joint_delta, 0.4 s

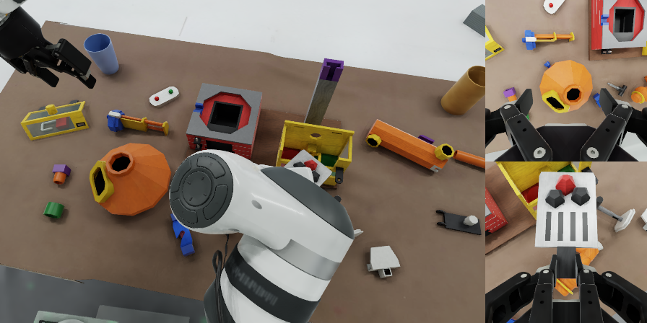R joints 17 -8 39 -122 -23 113 99, 358 -27 195, 36 -25 -90, -55 -84 2, 25. L joints -1 -21 2 -120 -14 105 10, 477 390 299, 11 -23 -97, -6 -97 23, 88. Camera 140 4 763, 45 8 -89, 19 -98 1

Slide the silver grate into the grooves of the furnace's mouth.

R529606537573432511511475
